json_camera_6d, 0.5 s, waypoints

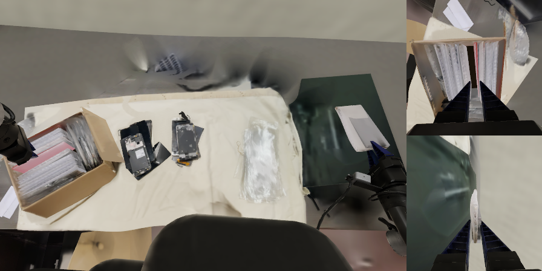R 539 33 796, -9 -77 63, 0 -63 -77, 23. L -539 55 784, -14 39 91, -51 -81 27, 24. Camera 871, 0 -33 -94
{"right": {"position": [0.539, 0.033, 0.796], "rotation": [-0.996, 0.068, -0.052, -0.003, -0.635, -0.773], "gripper": 0.023}, "left": {"position": [-0.539, 0.055, 0.784], "rotation": [-0.847, 0.429, -0.314, -0.514, -0.814, 0.272], "gripper": 0.024}}

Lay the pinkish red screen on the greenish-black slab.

{"right": {"position": [0.550, 0.039, 0.812], "rotation": [-0.996, 0.070, -0.050, -0.006, -0.637, -0.771], "gripper": 0.000}, "left": {"position": [-0.541, 0.067, 0.809], "rotation": [-0.846, 0.430, -0.316, -0.516, -0.811, 0.276], "gripper": 0.023}}
